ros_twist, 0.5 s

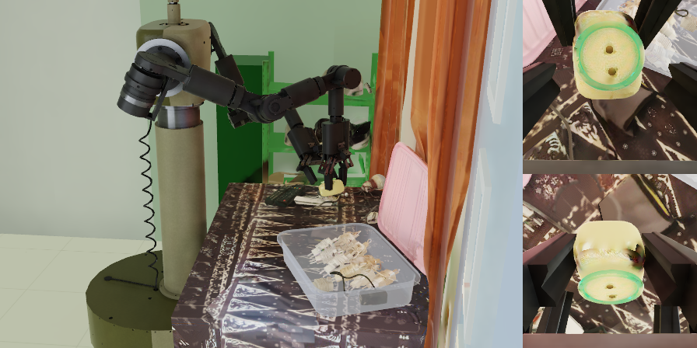R 566 -106 168, 4 -5 -100, -71 -70 1, 49. L 534 -77 163, 43 -65 -63, -75 -64 15, 77. Base. Camera 489 -1931 864, -8 94 -34, 100 8 0

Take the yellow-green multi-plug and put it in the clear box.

right_twist: {linear: {x: 0.004, y: -0.113, z: 0.004}, angular: {x: 0.00, y: 0.07, z: 0.24}}
right_gripper: {position: 0.042}
left_twist: {linear: {x: 0.056, y: 0.212, z: 0.005}, angular: {x: 0.11, y: 0.03, z: 0.68}}
left_gripper: {position: 0.078}
cmd_vel: {linear: {x: 0.000, y: 0.000}, angular: {z: 0.000}}
